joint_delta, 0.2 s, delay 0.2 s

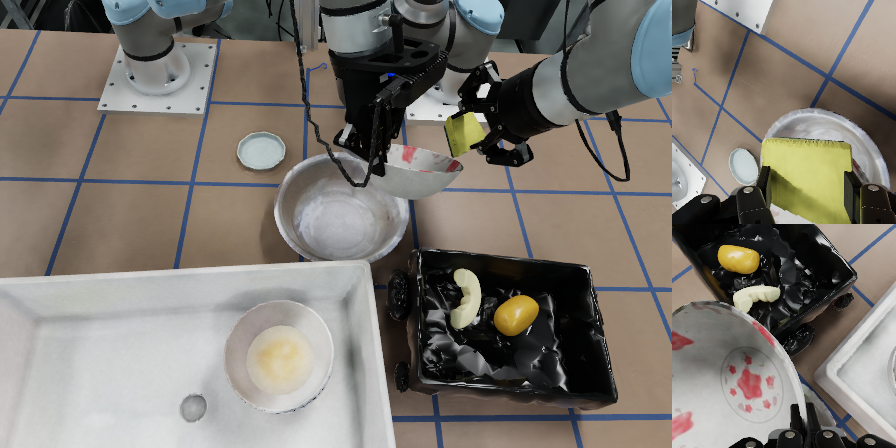R joints 122 -78 87 -122 -87 -16, 496 112 316, 28 24 -93, 75 -66 5, 6. L joints -84 -98 -81 -119 80 -110, 436 240 329, -44 -26 -86, 74 44 -51, 47. Camera 870 18 798, -50 6 -86, 1 100 6

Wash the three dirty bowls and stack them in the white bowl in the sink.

R570467583315361387494 L583455535361434546460
